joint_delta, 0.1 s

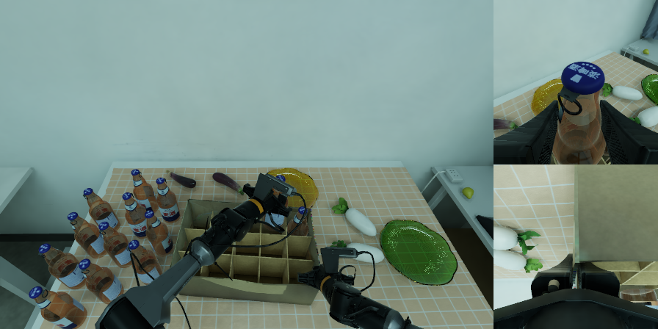R joints 48 74 -41 -46 43 81, 270 -159 148, 63 -4 -77, 6 100 0, 4. L joints -38 99 -89 -1 15 1, 433 -42 312, 74 -56 -37, -60 -80 0, 42. Camera -51 59 905, 70 -1 -71, -1 -100 1

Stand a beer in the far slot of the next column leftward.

R500500500500500500496 L499505555487434510458
